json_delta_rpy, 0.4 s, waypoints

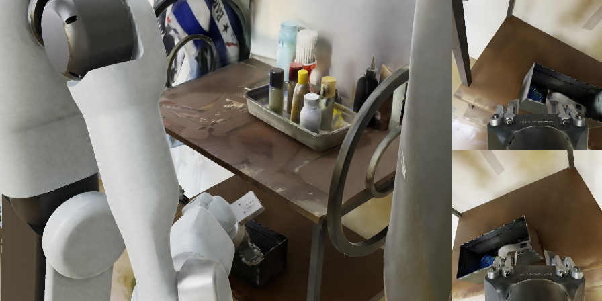R 395 -62 143, 63 27 -73, -7 -91 -41, 49. L 362 168 143, 63 -3 -77, 34 -88 32, 49. Camera -340 -889 1056, 53 67 -52, 78 -62 0

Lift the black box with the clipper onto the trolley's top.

{"right": {"position": {"x": 61.9, "y": 20.0, "z": -58.1}, "rotation": {"roll": -0.5, "pitch": -7.0, "yaw": 1.7}, "grip": 0.47}, "left": {"position": {"x": 53.7, "y": 7.2, "z": -58.7}, "rotation": {"roll": -2.6, "pitch": -5.6, "yaw": -0.7}}}
